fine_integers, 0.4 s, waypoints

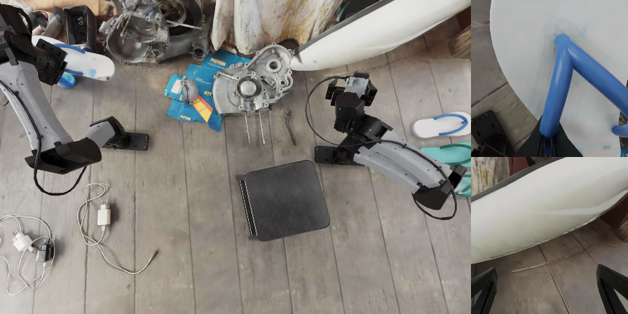R 222 -400 185, 94 -26 -21, -20 -95 25, 97. L 154 528 269, 37 30 -88, 88 -41 23, 5. Camera -204 -29 890, 19 1 -98, 7 -100 0
22247,-39982,18506,22167,-83,17260,9709,15383,52777,26913,-24961,-16776,-7628,520

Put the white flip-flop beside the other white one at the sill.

19986,-25125,21925,21040,7217,18876,9788,23322,40302,29527,-27699,-14911,-9867,1
